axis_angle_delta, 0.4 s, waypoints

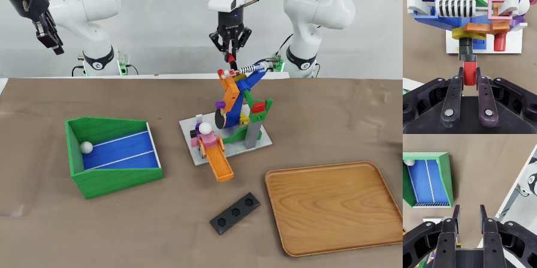R 349 -394 340, -4 13 -99, -96 -29 0, 29. L 245 82 213, 25 7 -97, 29 -96 1, 21. Camera 1030 -45 896, -58 3 -82, 2 100 2

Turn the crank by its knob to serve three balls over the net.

right position: -0.1 0.0 0.0; rotation: 0.15 -0.98 -0.14 0.3; gripper: 2.9
left position: -1.1 4.4 -3.1; rotation: 0.94 -0.12 0.31 0.7; gripper: 0.0
